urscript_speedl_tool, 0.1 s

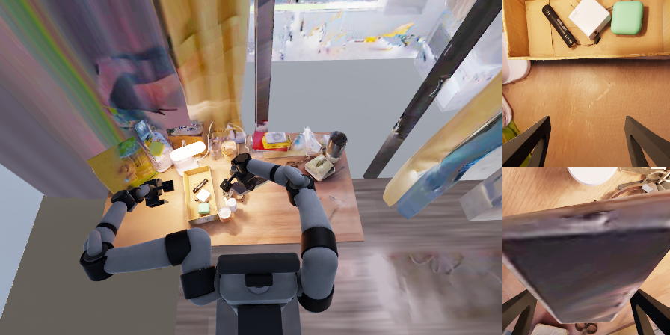R -42 1209 626, 21 97 -9, -64 21 74, 79. L -393 1181 560, 37 88 29, 20 23 -95, 62. Camera 1344, -2 86 51, 100 2 0

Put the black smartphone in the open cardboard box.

speedl(in_tool([0.031, 0.042, -0.017, -0.08, -0.06, -0.17]), a=5) # right
rq_move(85) # right
speedl(in_tool([0.000, 0.000, 0.000, 0.00, 0.00, 0.00]), a=5) # left
rq_move(76) # left
